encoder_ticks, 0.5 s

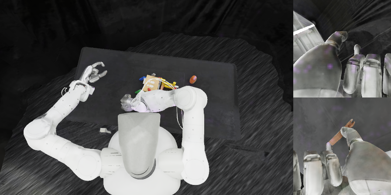R joints 104 -3 -44 96 -131 -6 -6, 372 101 98, 51 4 -86, 7 -100 0, 38, tips -47 -73 200, -46 -121 201, -24 -78 98, -3 -82 92, 18 -87 80. L joints 96 -68 -34 90 -27 -20 23, 546 252 255, 40 -86 -33, 90 43 -2, 32, tips -46 73 197, -45 112 197, -25 75 101, -5 78 96, 15 80 86. Camera 42 -27 1288, 30 1 -96, 2 -100 -1
3231,2016,1543,3135,552,1982,1985,38,-47,-73,200,-46,-121,201,-24,-78,98,-3,-82,92,18,-87,80,3142,1279,1656,3074,1746,1824,2311,32,-46,73,197,-45,112,197,-25,75,101,-5,78,96,15,80,86

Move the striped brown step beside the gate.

3231,2016,1543,3135,552,1982,1985,0,-47,-73,200,-46,-121,201,-24,-78,98,-3,-82,92,18,-87,80,3095,1279,1734,3051,1791,1840,2319,34,-45,73,197,-45,112,197,-25,75,101,-5,78,96,15,81,86
